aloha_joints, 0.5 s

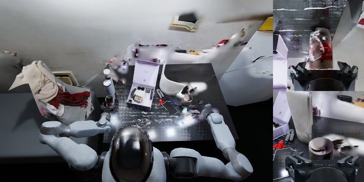R joints -69 24 13 79 54 -5 -25, 547 -471 105, 80 32 -51, 38 -93 1, 102. L joints 11 -32 80 -109 103 24 58, 546 235 100, 91 0 -42, 0 100 1, 92. Camera -84 -23 1309, 52 1 -85, 0 -100 -2
[0.188, -0.560, 1.389, -1.896, 1.803, 0.416, 1.010, 0.90, -1.204, 0.412, 0.233, 1.383, 0.940, -0.092, -0.443, 1.00]

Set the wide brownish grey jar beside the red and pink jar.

[0.225, -0.476, 1.349, -2.042, 1.867, 0.376, 1.073, 0.90, -1.069, 0.524, 0.151, 1.274, 0.850, -0.097, -0.466, 1.00]
